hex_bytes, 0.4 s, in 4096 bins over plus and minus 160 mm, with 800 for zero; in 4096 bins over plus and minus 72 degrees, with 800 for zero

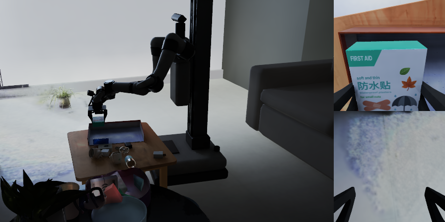R -538 783 2188, -77 64 -3, -22 -22 95, 89. L -410 740 1844, -1 100 6, 98 0 18, 65. Base. Camera 820, 0 34 94, 100 0 0

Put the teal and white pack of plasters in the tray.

80080080080080080002B7E67F585581380A7F56B5800800800
